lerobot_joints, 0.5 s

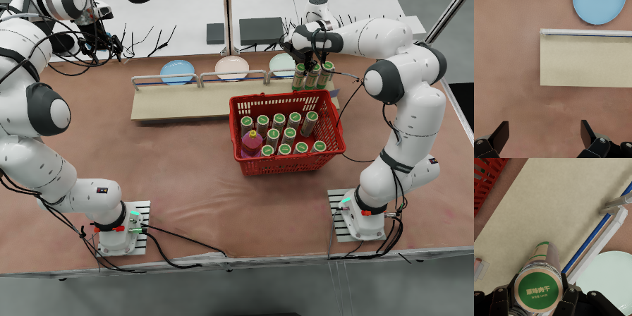R joints 13 25 4 -97 -3 122 -107, 640 -343 190, -1 -1 -100, 82 57 -1, 53. L joints -2 3 0 -96 0 93 -4, 549 496 398, -9 0 -100, 1 -100 0, 89. Camera -293 11 1165, 44 -1 -90, -6 -100 -2
{"right_j1.pos": 12.8, "right_j2.pos": 24.7, "right_j3.pos": 4.0, "right_j4.pos": -96.6, "right_j5.pos": -2.9, "right_j6.pos": 121.9, "right_j7.pos": -107.1, "right_grip.pos": 60, "left_j1.pos": -1.9, "left_j2.pos": 3.3, "left_j3.pos": 0.0, "left_j4.pos": -96.2, "left_j5.pos": -0.3, "left_j6.pos": 92.6, "left_j7.pos": -4.2, "left_grip.pos": 100}

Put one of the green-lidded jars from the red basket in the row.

{"right_j1.pos": 12.5, "right_j2.pos": 24.7, "right_j3.pos": 4.1, "right_j4.pos": -96.4, "right_j5.pos": -3.6, "right_j6.pos": 121.9, "right_j7.pos": -109.0, "right_grip.pos": 15, "left_j1.pos": -1.9, "left_j2.pos": 3.3, "left_j3.pos": 0.0, "left_j4.pos": -96.2, "left_j5.pos": -0.3, "left_j6.pos": 92.6, "left_j7.pos": -4.2, "left_grip.pos": 100}
